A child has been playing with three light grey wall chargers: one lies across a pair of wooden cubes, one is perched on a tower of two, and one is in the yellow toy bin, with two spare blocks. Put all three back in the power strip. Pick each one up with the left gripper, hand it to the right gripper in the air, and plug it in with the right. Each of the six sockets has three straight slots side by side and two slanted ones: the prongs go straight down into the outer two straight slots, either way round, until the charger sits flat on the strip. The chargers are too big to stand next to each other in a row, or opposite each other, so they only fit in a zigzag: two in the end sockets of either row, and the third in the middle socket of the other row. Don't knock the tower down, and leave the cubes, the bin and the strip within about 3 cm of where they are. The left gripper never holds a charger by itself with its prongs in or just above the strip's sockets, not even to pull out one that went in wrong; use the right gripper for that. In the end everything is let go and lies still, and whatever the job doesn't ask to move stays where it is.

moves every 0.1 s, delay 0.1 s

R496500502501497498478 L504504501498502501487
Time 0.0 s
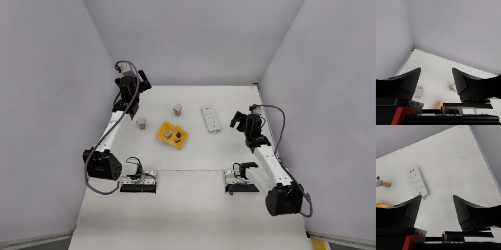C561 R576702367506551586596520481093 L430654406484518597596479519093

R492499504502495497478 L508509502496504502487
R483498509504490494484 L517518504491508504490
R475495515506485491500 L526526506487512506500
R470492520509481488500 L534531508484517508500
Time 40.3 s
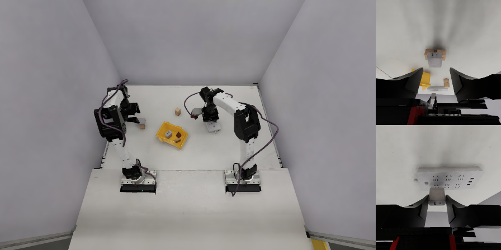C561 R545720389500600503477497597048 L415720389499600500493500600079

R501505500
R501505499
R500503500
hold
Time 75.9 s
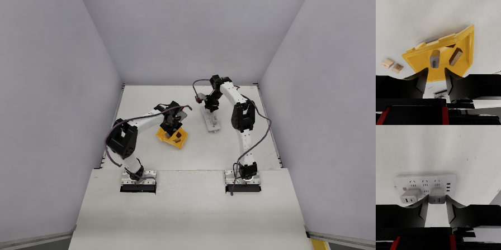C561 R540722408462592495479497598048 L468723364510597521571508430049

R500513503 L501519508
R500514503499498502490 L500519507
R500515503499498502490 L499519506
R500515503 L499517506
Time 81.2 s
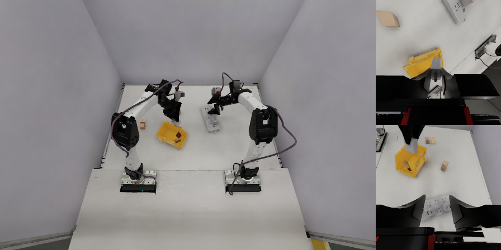C561 R532701394407537507504491600070 L482701376557582502570453447029

R488462500506503523500 L536476517489496468490
R490463502506503521500 L535475518490496467490
R492465502506502518500 L535474519490496467490
R493466501507502517500 L534473519490496466490
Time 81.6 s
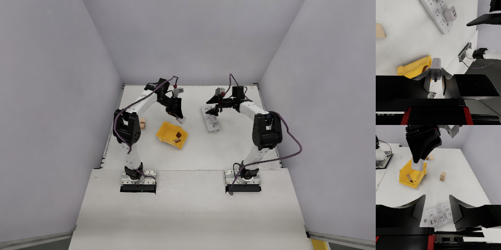C561 R529698393403521512510492599070 L488700380573568499561434456029

R494465501507502516500 L533473518490497466490
R495466500507502515500 L531475516489497467490
R496465499507503515500 L529478514488498467490
R496467499507503514500 L528478514488498468490
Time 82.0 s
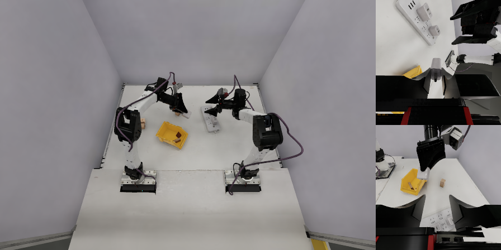C561 R527694392401507514514493599070 L496696386588547500545417467029

R497474499505503512500 L526477514489499469490
R497481500504503510500 L523475515491499470490
R498489502502502507500 L521473514493500472490
R498493502501502505500 L518474511495501474490
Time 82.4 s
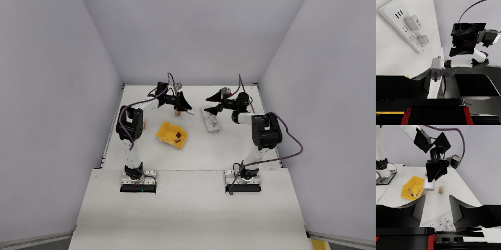C561 R526687390401496515515489598070 L503695391597525503525405481029

R498496503500502503500 L514475506498503480490
R499498503499502502500 L511476502499503483490
R499501503498503502500 L509478500500503485490
R499501504498503502500 L510482498500503486490
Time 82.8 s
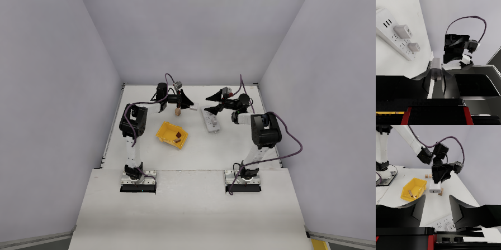C561 R526686390401494515515488598070 L507690396600506506507401488029

R499502504498503502500 L510488497499503488490
R500502505499503501500 L510491496498503489490
R500502504 L511490495498503489490
R500500503 L510490494500502491490
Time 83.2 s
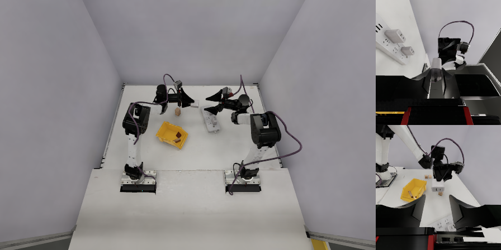C561 R526686391402493516517489598070 L508689398600498507498400491029

L508491494501502493490
L507490494502502495490
L506492494503501497490
L506495495503501498490
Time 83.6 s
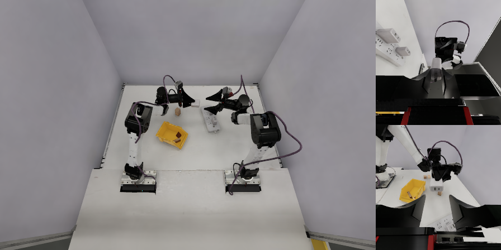C561 R526686391402493518519489598070 L509688397600493506493400493029

L506497495502501498490
L505497496
L504499498
hold
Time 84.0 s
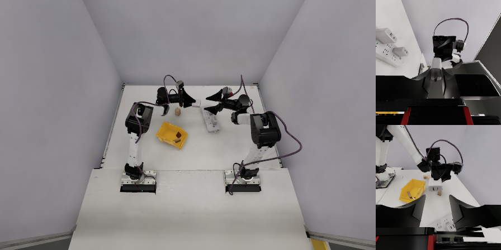C561 R526686391402493518519489598070 L510686396600491504491401491029

L500502502
L499501502
hold
hold
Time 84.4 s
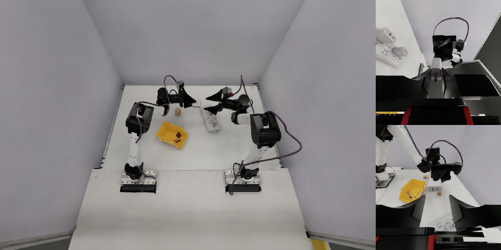C561 R526686392402493518519489598070 L510687396599491504491401491029

hold
hold
hold
hold
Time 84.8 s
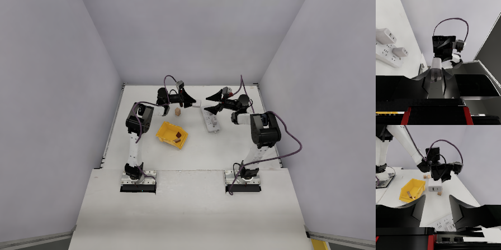C561 R526686392402493518519489598070 L510687396599490504491401491029

R496498497500499498513
R492497496500498496513
R485495496500498496509
R481490497502498496500
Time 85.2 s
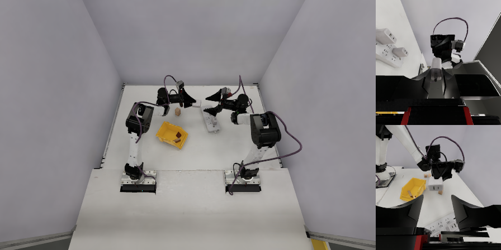C561 R525688391402496517518492598082 L510687396599490504491401491029

R484487501504499498500
R486485506504501499500
R489484509505502500500
R489483509505502501500
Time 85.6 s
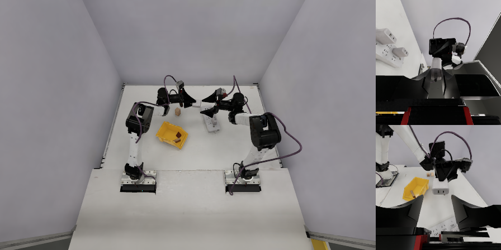C561 R520690389401499515515494599082 L510687396599490504491401491029

R489482508506501501500
R492483508505501501500
R492485508505501501500
R491486508505501501500
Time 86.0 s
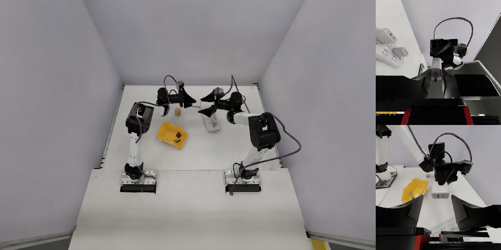C561 R517689390401499515515493599082 L510687396599491504491401491029

R490486508505501501500
R491487508504501501500
R495488508504501501500
R497489507504501501500
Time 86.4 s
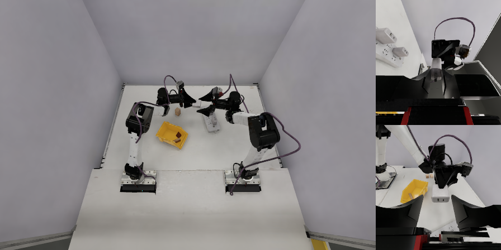C561 R515688390401499515515492598082 L510687396599491504491401492029

R498490507504501501500
R498490507504501501500
R498490507503501501500
R498491506503500501500
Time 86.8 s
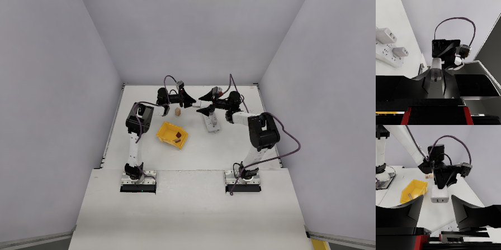C561 R515687391401498516516490598082 L510687396599491504491401492029

R498494504
R499498501
hold
R500502500
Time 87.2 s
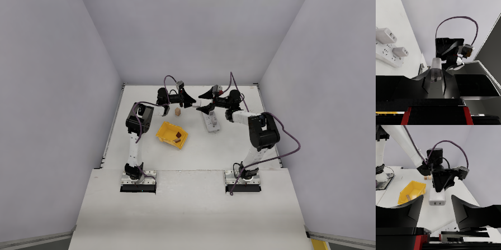C561 R515685392401498516516489598082 L510687396599491504491401492029

hold
hold
hold
hold
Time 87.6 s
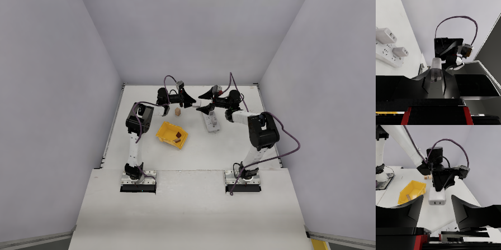C561 R515686392401498516516489598082 L510687396599491504491401492029

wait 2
R500499499501500500460
R500499499500500500460
R500499499500500500460
R500499499500500500460
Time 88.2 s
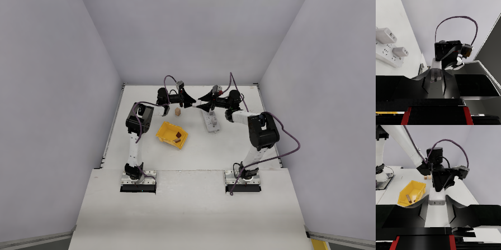C561 R515685392401498516516489598048 L510687396599491504491401492029

R500500499500500500460
R500500499500500500460
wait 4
L500500500500500500526
L500500500500500500526
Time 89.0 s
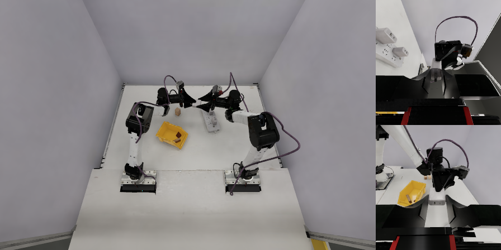C561 R515685392401498516516489598048 L510687396599491504491401492029

L500500500500500500524
hold
hold
hold
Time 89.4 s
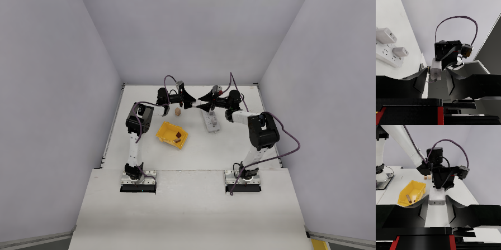C561 R515685392401498516516489598048 L510687396599491504491401492054

hold
R509500498 L491501500500499500500
R517501496500500499490 L482501499500497500500
R518503497500499495490 L469501498500493502500
R517502497501499492490 L457496499502489504500
R513500498501499492490 L459489500504489504500
R509499499502498490490 L459487501504486507500
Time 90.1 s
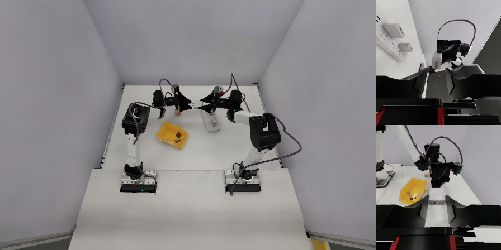C561 R518688391401502516516490598048 L502689395599494512494400496054

R507499502502497487490 L461492501502484510500
R508501503502497484490 L458500499498481514500
R508503502501497482490 L454502501497479516500
R508509499500497479490 L454505502496479516500
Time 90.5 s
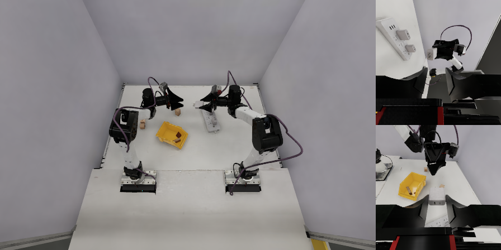C561 R519688393402515514512486598048 L487683394595503531505400493054

R509513497499497477490 L456509502495480517500
R509518495498496474490 L465515501493484514500
R508524494496495472490 L472517499493487512500
R509531493494495471490 L484518498494493508500
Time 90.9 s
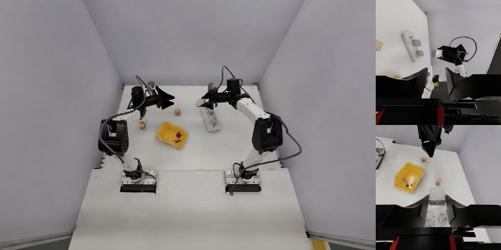C561 R521687395407532515508480598048 L476680395587514547517402496054

R511534492493496470490 L491516498495497505500
R512531492494496470490 L496512499497499503500
R512526493495496470490 L497508499
R512522495496496470490 L498506499
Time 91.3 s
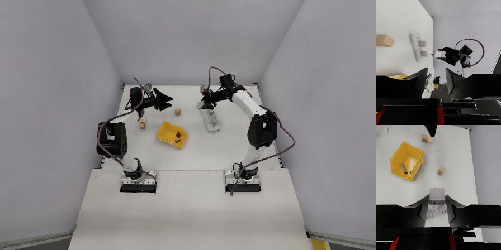C561 R522693395418557511500481598048 L473683395584520551522403502054

R513522495496496470490 L498505499
R514522495496496470490 L498504499
R515522495495497470490 L499502500
R516521495495497470490 L500501499
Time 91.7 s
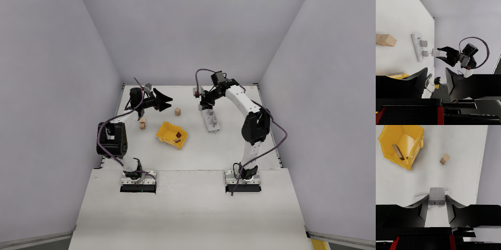C561 R523697396436577509491482598048 L473684395583521551523403502054

R516520495495497470490
R517520495496497470490
R518519495496497470490
R519519495496497470490
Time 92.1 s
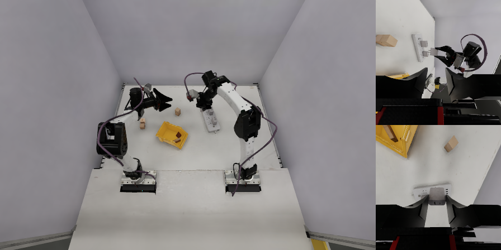C561 R525702397462592507483486598048 L473684395583521551524403502054

R519518495496498471490
R521523495496498475490
R523527495496499478490
R524528495497500483490
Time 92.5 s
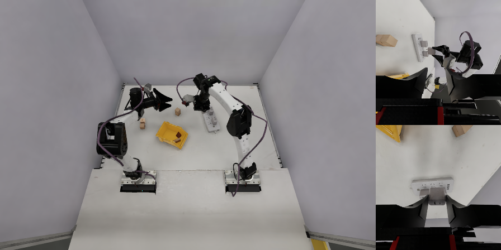C561 R526706398481598506479490597048 L473684395583521551524403502054

R522528496497500486490
R518529495496500488490
R512518498498500492490
R508516499498499494490
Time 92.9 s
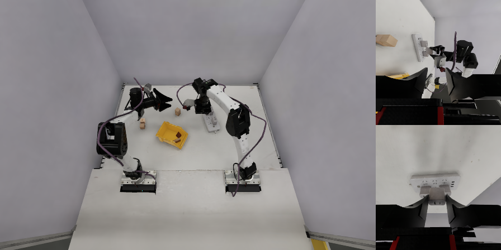C561 R531711397493600506479493597048 L473684394583521551524403502054

R508518497497499495490
R508520496496499495490
R509520495496499495490
R508517496497499495490
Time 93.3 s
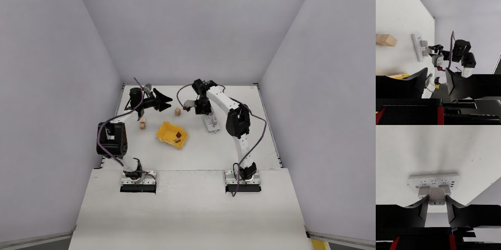C561 R532714398495600507479492597048 L473684394584521550523403502054

R508517496497499495490
R508517496497499495490
R507514496496499496490
R507512495496499496490
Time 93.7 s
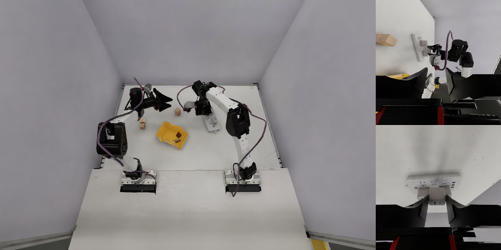C561 R533716398496600508479492597048 L473684394584521550523403502054

R506510495496499496490
R506510495496499496490
R506510494496499497490
R506511494496499497490
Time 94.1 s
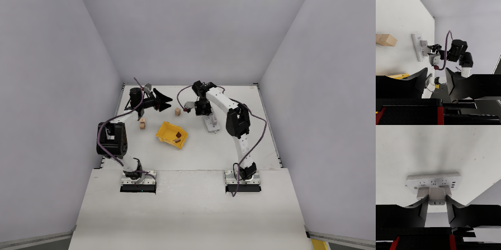C561 R533716398497600508479492597048 L473684394584521550523403502054

R505510494496499497490
R504508495496499497490
R504505497497500498490
R503501497
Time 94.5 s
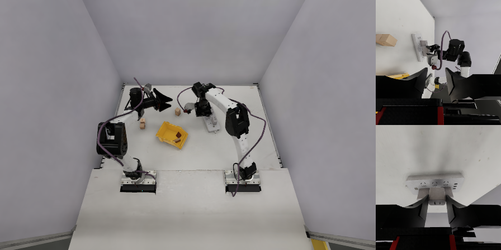C561 R534719398499600505478495597048 L473684394584521550523403502054

R502497498
R501495499
R501495500
R500495501
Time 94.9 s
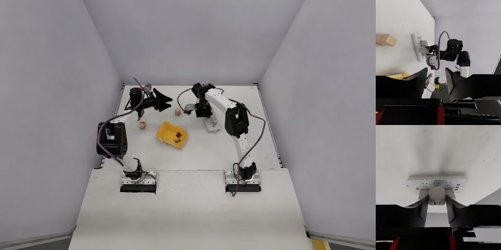C561 R534720396500600503477497597048 L473684394584521550523403502054

R500495502
R499495503
R498495503
R498496503
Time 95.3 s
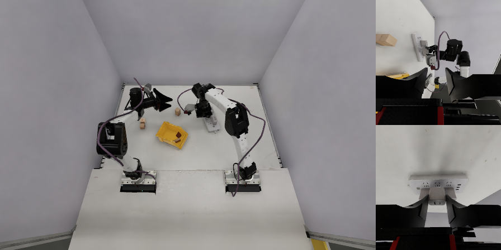C561 R535720396501600502477498597048 L473684394584521550523403502054

R498497502
R499498501
R499498501
R499498501
R500498501
R499498501
R499498501
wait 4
R501498501
R503497502500499501490
R503499502
R503500501499498501490
R503503501498499500490
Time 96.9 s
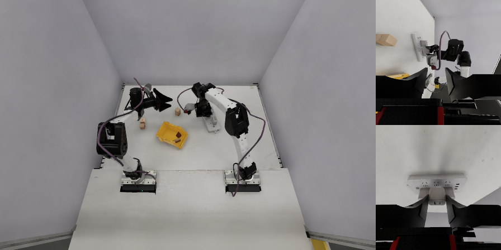C561 R534719397500600503477497597048 L473684394584521550523403502054

R503506500
R503506500
R504508499497499500490
R504508499497499500490
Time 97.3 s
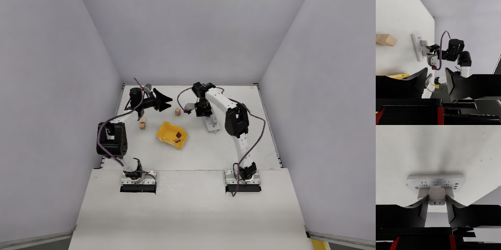C561 R534719397500600504477496597048 L473684394584521550523403502054

R504508498497499499490
R503507498497500500490
R503507498497500500490
R503507498497500500490
R502507498497500499490
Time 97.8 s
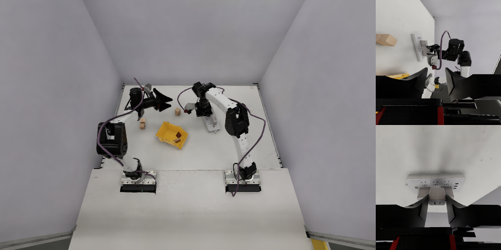C561 R535719398499600504476496597048 L473684394584521550523403502054

R501507497497500499490
R500506497
R500505498
hold
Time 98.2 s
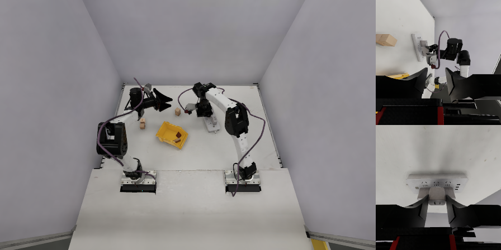C561 R535721397500600501476499597048 L473684394584521550523403502054

hold
R499498500
R499498500
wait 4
R500504499499500500490
R500509499498500499490
R500511499
R500513498497500498490
R500510498
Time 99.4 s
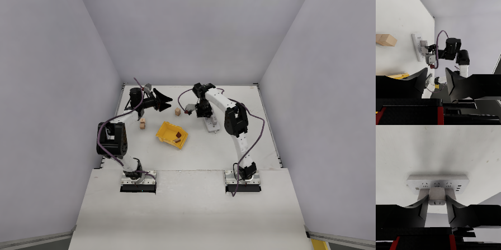C561 R535722397501600500476500597048 L473684394584521550523403502054

R500506499
R499503503500500500490
R498502507
R498503507
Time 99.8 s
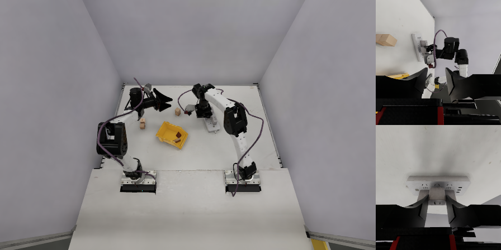C561 R535723397501600499476501597048 L473684394584521550523403502054

R498504508
R498504509
R499504506
R499505504
